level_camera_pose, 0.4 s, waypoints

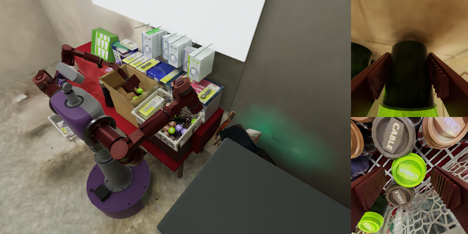R 16 1032 928, 6 100 7, -9 -6 99, 56. L -314 1097 1209, 58 77 -29, 44 0 90, 43. Camera 1137, 0 76 65, 100 0 0
R504758482506600507491494599056 L421774552558577471544500590043

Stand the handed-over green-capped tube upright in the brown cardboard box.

R504759482506600507491494599055 L422775552557577471544500590036
